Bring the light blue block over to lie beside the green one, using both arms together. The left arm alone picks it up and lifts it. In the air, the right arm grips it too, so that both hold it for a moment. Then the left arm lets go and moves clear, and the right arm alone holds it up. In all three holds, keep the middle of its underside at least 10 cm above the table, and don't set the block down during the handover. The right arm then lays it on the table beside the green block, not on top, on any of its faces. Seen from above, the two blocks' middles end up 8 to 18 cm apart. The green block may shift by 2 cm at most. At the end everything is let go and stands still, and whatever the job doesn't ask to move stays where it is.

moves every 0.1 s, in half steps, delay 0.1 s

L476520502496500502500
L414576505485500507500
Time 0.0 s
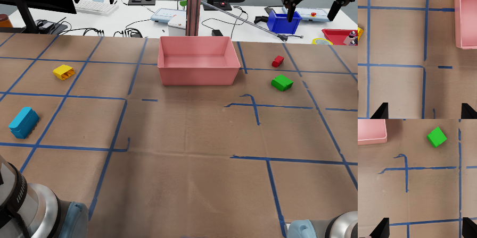C547 R577560384509599507599491491088 L443561408501600507600500496088

L327654496469500515500
L339644495471500514500
L269702467457502516500
L321658467465502511500
L265706425450504508500
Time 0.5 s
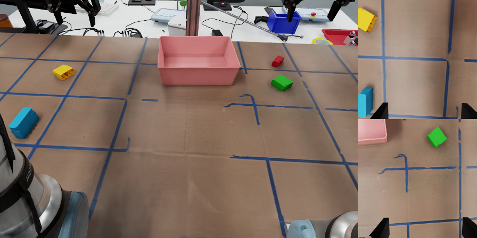C547 R577560384509599507599491491088 L426576408495600497600505496088

L320658435462502505500
L282696387450504502500
L336648405462502499500
L318668366453504494500
L369624392463504495500
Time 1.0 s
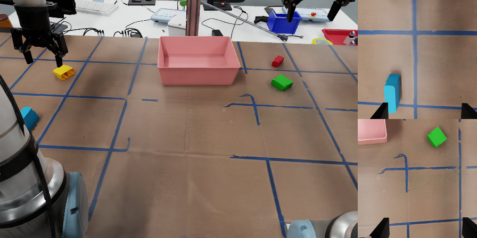C547 R577560384509599507599491491088 L392606396491596472599507493088

L369628374461504491500
L396604388467504491500
L425576416477502492500
L453548444485502493500
L473526468492500497500
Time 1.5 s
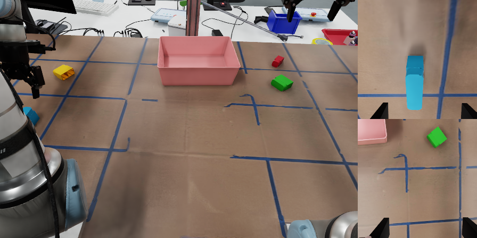C547 R577560384509599507599491491088 L374623379494589456599501490088

L487514485
L493508493
L498504496
hold
hold
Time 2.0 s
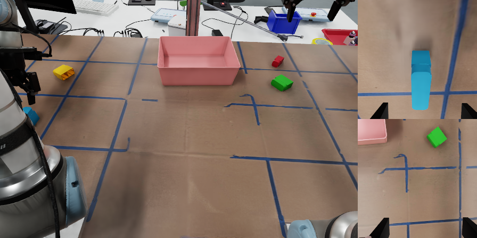C547 R577560384509599507599491491088 L372626376495588453599500490088

hold
hold
L500510502500500500487
L500522504500500500487
L498534506500500500487
L498542506
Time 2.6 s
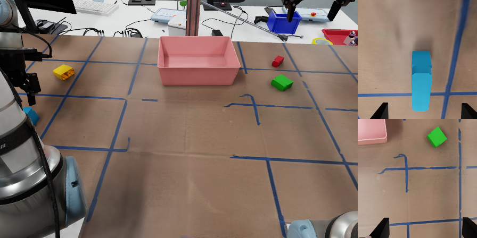C547 R577560384509599507599491491088 L372627376495588453599500490084

L498544506500500500494
L500546506
L500546506
L500548506
L500548506
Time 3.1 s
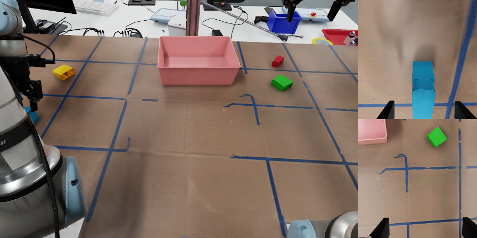C547 R577560384509599507599491491088 L371633377495588453600500490075

L500546506
L501546508500500500480
L501546508500500500480
L500536506500500500480
L500528504
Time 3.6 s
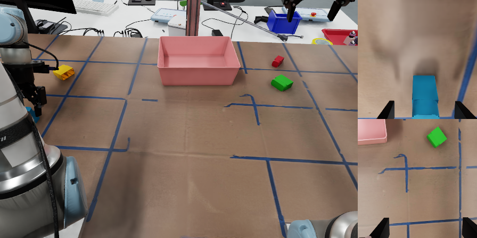C547 R577560384509599507599491491088 L371640378495588453600500490070

L500518502500500500489
L500512502500500500460
L500508502500500500460
L500504502500500500460
L502500500
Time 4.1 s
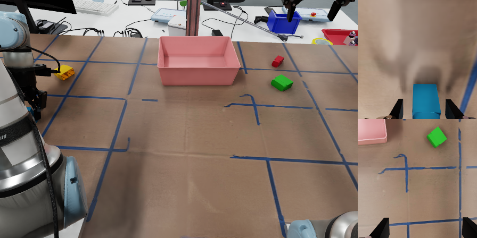C547 R577560384509599507599491491088 L371643379495588453600500490050

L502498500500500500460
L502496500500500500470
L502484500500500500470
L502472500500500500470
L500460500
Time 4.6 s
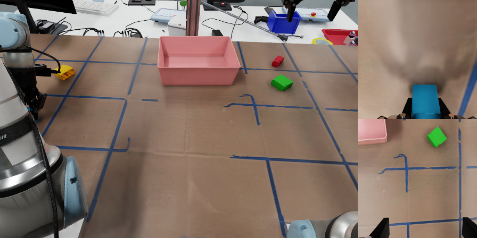C547 R577560384509599507599491491088 L371643378495588453600500490031

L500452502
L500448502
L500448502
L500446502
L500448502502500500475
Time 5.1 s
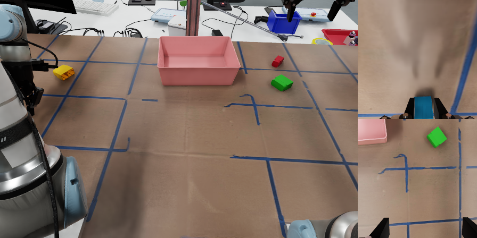C547 R577560384509599507599491491088 L371638378495588453600500490026

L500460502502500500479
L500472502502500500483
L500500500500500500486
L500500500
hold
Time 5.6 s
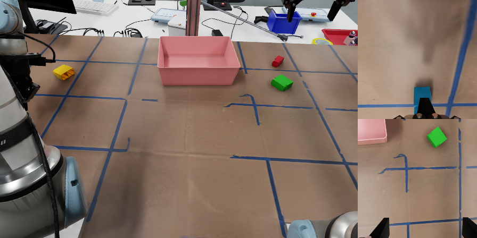C547 R577560384509599507599491491088 L371632378495588453600500490001

hold
L499496490500498500540
L498490480500498500540
L498482470500496500540
L497476464500496500540
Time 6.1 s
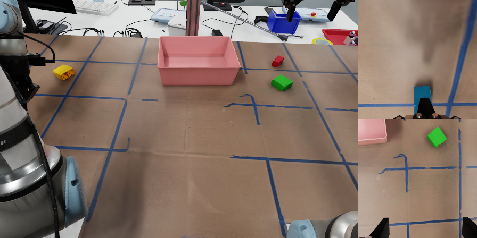C547 R577560384509599507599491491088 L371632378496588453600500491005

L497476466500496500540
L497482466500496500540
L498488470500496500540
L498492472500496500540
L500496474500496500540
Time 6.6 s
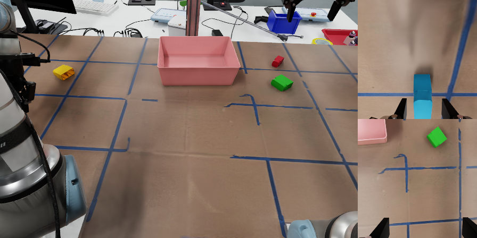C547 R577560384509599507599491491088 L371629373497588453600500493052

L500498476500498500529
L500498478500498500514
L499500482500498500508
L499500484
L499500486
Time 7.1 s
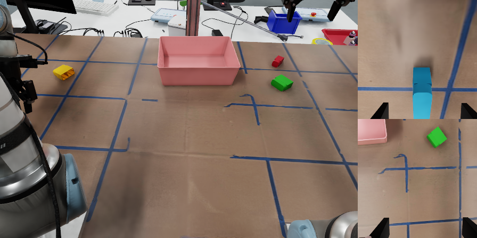C547 R577560384509599507599491491088 L371629369497588453600500494087

L499500486
L499500488
L497500488
L497500490500498500500
L497500490
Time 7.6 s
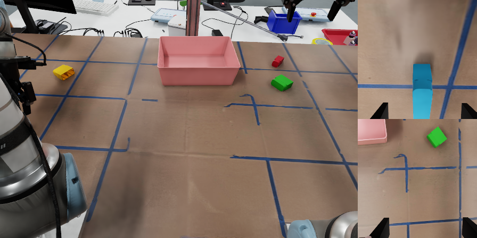C547 R577560384509599507599491491088 L371629367498588452600500495088

L499498490
L499498490
L499498492
L499500492
L499500492
